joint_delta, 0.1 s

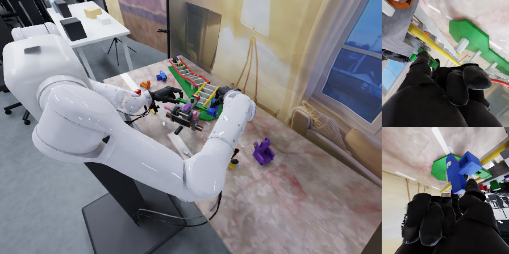R joints -44 -48 37 -78 -27 -27 17, 525 -85 208, -33 62 -71, -91 -41 6, 24, tips -14 -134 178, -13 -170 182, -18 -134 104, -4 -136 98, 14 -135 95. L joints 90 -50 -41 -105 18 18 45, 422 67 168, 42 -91 0, 91 42 2, 16, tips 15 142 191, 13 168 180, 1 131 108, 14 131 99, 30 132 94. Camera 39 -550 773, 39 54 -75, 81 -59 0

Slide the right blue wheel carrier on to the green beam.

R498498498491498508502487t500500500i500500500l500500500 L500500500500500500500484t500500500
